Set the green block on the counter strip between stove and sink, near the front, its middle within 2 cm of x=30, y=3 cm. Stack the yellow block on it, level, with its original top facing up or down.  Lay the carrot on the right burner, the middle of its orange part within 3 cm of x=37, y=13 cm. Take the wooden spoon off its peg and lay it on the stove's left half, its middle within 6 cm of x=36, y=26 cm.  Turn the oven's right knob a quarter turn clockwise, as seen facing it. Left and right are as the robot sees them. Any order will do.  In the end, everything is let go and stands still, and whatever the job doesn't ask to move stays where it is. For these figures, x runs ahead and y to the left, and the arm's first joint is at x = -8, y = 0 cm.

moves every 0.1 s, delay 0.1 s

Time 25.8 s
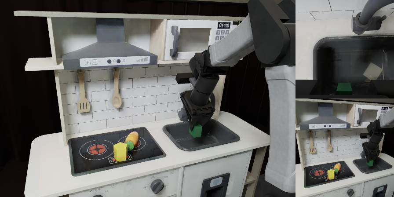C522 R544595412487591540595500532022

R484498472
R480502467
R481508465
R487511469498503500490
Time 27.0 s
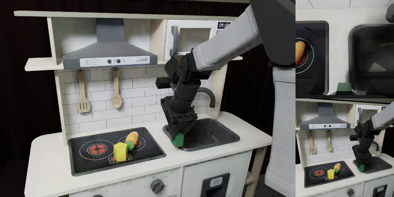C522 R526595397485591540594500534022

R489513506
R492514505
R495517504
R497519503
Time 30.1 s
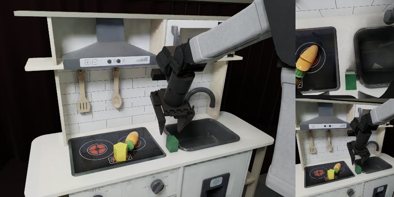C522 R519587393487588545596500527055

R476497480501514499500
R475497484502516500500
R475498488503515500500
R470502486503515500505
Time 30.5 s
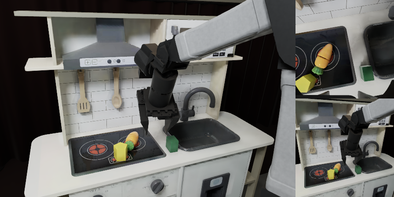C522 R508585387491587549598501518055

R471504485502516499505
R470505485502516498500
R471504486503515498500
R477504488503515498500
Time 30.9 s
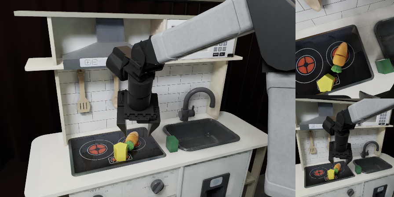C522 R494585382495585553600501507059

R484504490502513498500
R490504493501512498500
R495507496501510498500
R498510498501508497500
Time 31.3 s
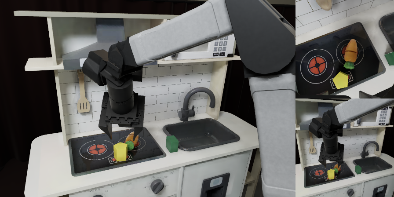C522 R486585379500583555600502497059

R500511498501506497500
R500511499500505497500
R499509499500504498500
R498508500501504498500
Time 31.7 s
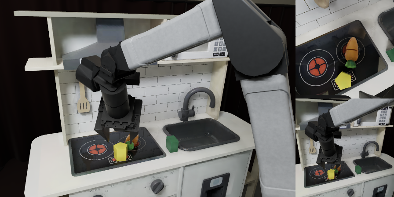C522 R484588379504583556600502491059

R498509499501503498500
R499508499500502498500
R501506499
R502503501
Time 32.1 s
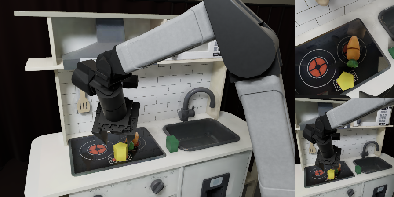C522 R483589379505582557599501489059

R502502501
R502502500
R503503500
R503503499
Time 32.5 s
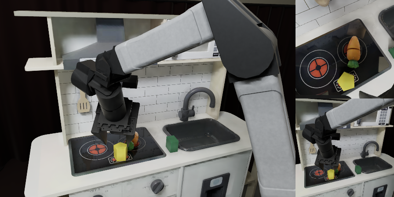C522 R483590379505582557599501489059

R503502499
R502501499
hold
hold
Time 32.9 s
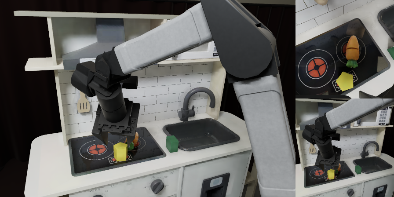C522 R483590379506582556599500488059

R501509505
R502515509
R502520512
R502521512
R503519510
R501516507
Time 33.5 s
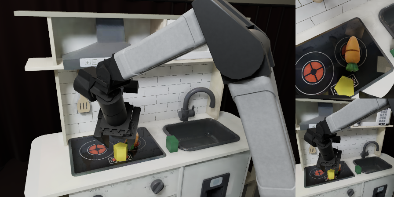C522 R484594382508582556599500487059

R500513506500499500500
R499512505
R500512505
R501511506
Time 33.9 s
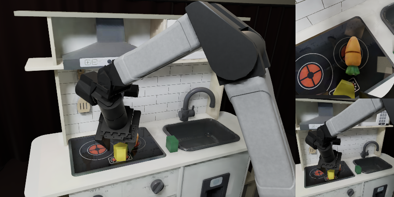C522 R484598383508582556599499486059

R501509506
R501508504
R502508501
R502507500
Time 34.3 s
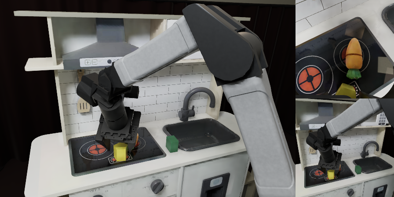C522 R484599385508582557599500486059

R502507499
R502506499
R502506499
R502505499
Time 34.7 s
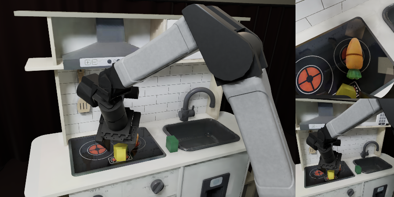C522 R484599385508582557599500486059

R501503500
hold
hold
hold
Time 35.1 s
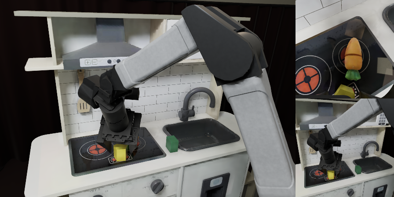C522 R484600385508582557599499487059

R499501498
hold
R500501499500500500463
R500500499500500500463
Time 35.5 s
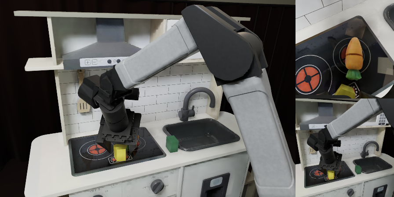C522 R484600385507582557599500488052

R500500499500500500477
R500500499500500500488
R500500500500500500488
R501500500500500500488
R503491499
R506482497
R513476494
R520471491
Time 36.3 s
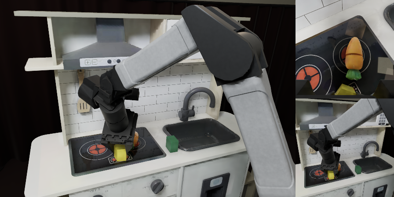C522 R485600384508582556599499488034

R516472493
R509476498
R502482501
R502487500
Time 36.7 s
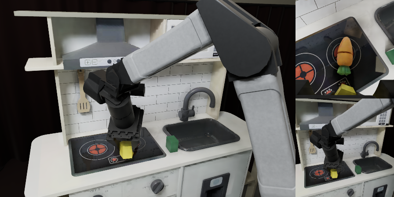C522 R489596382508583556599499488034

R502487500
R501487500
R501488501
R500490501
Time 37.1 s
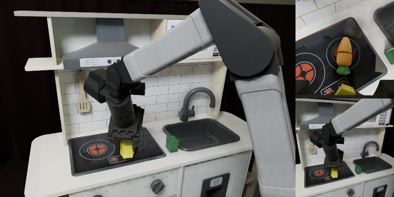C522 R489595382508583556599499488034

R500494501
R500498501
hold
hold
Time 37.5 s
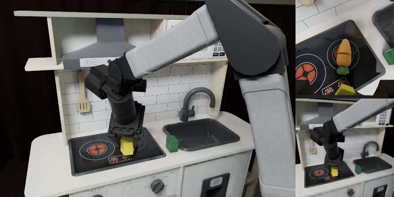C522 R489593382507582556599500488034

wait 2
R511489503499501500490
R523477505498502500490
R532469507
R536465507
R537473507
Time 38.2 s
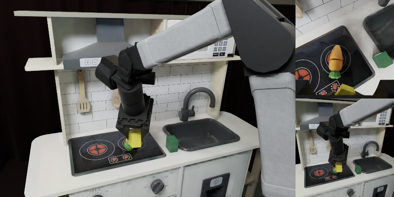C522 R496586385508583556599501485034

R539485507
R535496505497498497490
R534506510498497497490
R532512514498496497490
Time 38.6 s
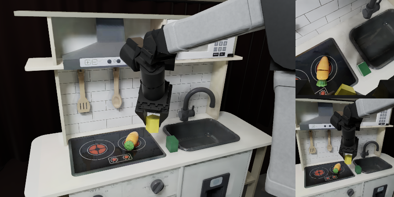C522 R508579389509582556599501483034

R523511514500496499490
R518512519501496500490
R513511519503496501490
R511511519503496502490
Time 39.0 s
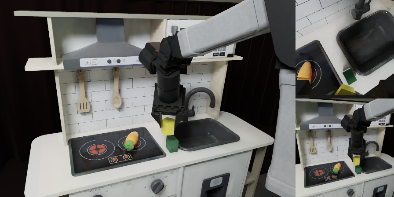C522 R519583393511584554599498484034

R507509515503496502490
R504509513503497502490
R500509511503497502490
R500510510502498502490
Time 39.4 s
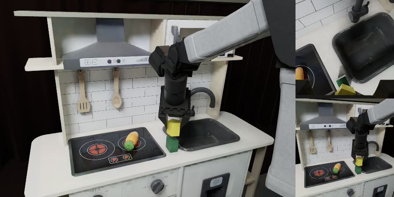C522 R523586397510583554599498485034

R500511509502498501490
R501511508
R501511506
R499513504
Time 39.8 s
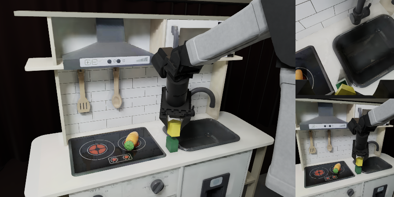C522 R524587398508582556599499487034

R498515504
R498516503
R498514502
R498513502
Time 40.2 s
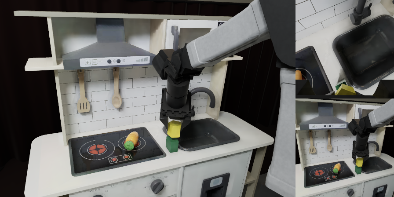C522 R524588399507582557599500487034

R498512502
R499512501
R499513501
R500511500
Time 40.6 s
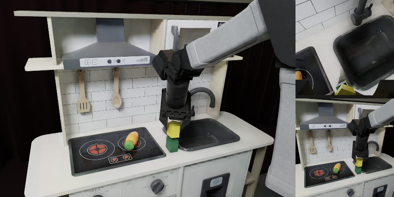C522 R524589399507582557599500487034

R500507500
R499502501
hold
hold
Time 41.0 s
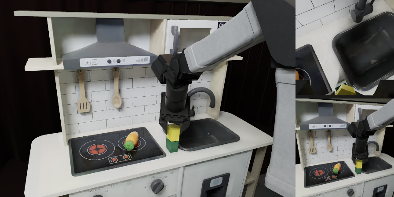C522 R524591399507582556599499488034

hold
hold
hold
R500500500500500500532
R500499500500500500532
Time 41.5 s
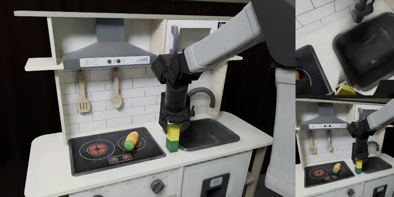C522 R523592399507582556599500488037

R500499500500500500526
hold
hold
hold
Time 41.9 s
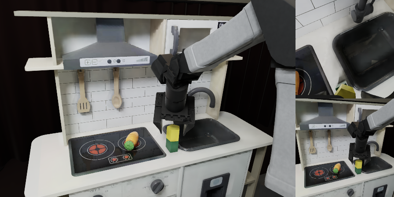C522 R523592399507582556599500488067

hold
R500484493
R499470486
R498460483504499501500
R496451484509498502500
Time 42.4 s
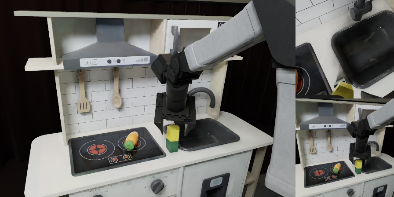C522 R524590397508583555599498488066

R492455489516496503500
R491465494520495503500
R488479500522495502500
R483484507524494502500
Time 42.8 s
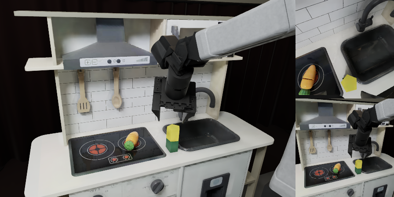C522 R520578394501575567600504495066

R478484515525494502500
R475481519526495504500
R474478522527495505500
R474477523527495506500
